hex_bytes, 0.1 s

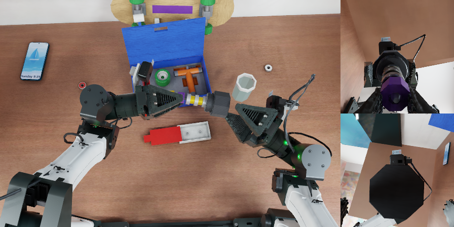R 146 625 247, -82 -14 56, -6 98 17, 90. L 8 612 278, 99 -6 11, -4 -98 -20, 24. Camera 891, -1 93 37, 100 1 0

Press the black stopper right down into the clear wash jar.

8017F88437F08137E9011800800800800800800FFF
